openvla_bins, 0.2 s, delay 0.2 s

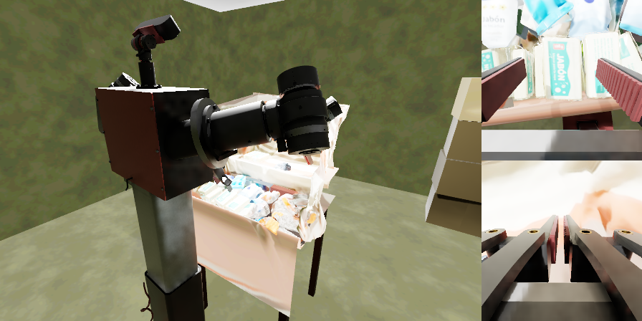R 362 6 1227, 49 79 38, 53 7 -84, 6. L -81 129 1160, 28 63 73, 72 37 -59, 81. Camera 506, 0 -94 -34

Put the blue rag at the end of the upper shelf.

95 119 136 144 141 153 214 128 128 128 128 128 128 241
